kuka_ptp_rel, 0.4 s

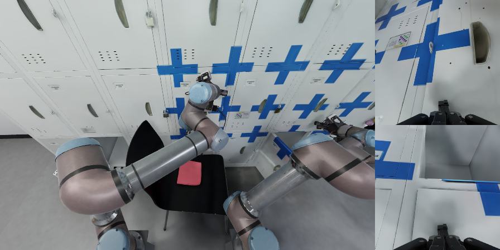R joints 24 -51 79 -146 -37 -56, 632 -871 235, 85 6 -52, -7 100 -1, 0. L joints 35 -77 81 -150 -66 -21, 625 -173 513, 77 -40 -51, 41 91 -9, 0. Camera -51 -15 982, 68 1 -73, -1 -100 -2

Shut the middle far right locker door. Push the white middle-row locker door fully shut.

R: GRIP(0.3)
L: PTP_REL {A1 0.12, A2 0.27, A3 -0.31, A4 -0.01, A5 -0.09, A6 0.06}
